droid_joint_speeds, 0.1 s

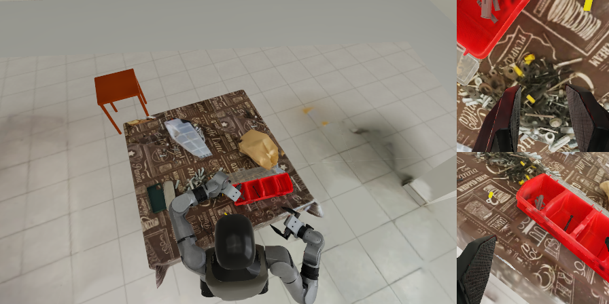R joints 25 -26 -51 -45 26 25 75, 170 -191 157, 66 65 -37, 75 -63 23, 82. L joints -103 39 -84 6 -8 26 -79, 309 34 117, 9 -3 -100, -78 62 -9, 32. Camera -95 29 1126, 53 -3 -85, -6 -100 0

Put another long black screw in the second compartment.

[-0.44, -0.59, 0.60, -0.15, -0.24, -0.11, 0.09, 0.00, 0.28, 1.43, 0.12, -0.83, -0.28, -0.06, -0.01, 0.10]
